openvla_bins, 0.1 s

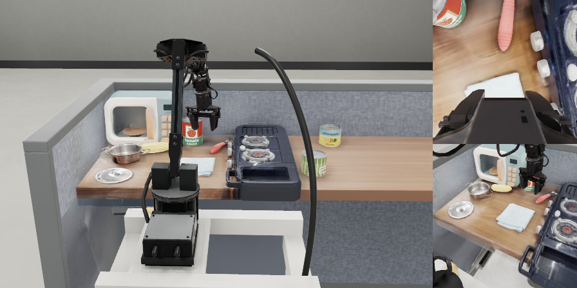R -33 -50 1350, 7 93 35, 94 6 -35, 42. Camera 530, 0 -94 -35

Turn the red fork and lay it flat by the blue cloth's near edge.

130 126 134 127 134 128 208
